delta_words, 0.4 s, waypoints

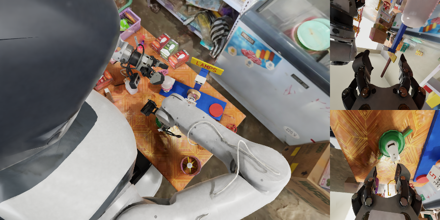R 19 828 175, -4 100 2, 59 1 81, 53. L 1 654 342, 88 33 -35, 21 39 90, 73. Camera 925, 1 96 28, 100 -1 0

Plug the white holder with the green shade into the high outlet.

R left 10 up 4 away 37 tipnear 1 ccw 22 tipright 3 open 1 L right 0 tipaway 0 open 1
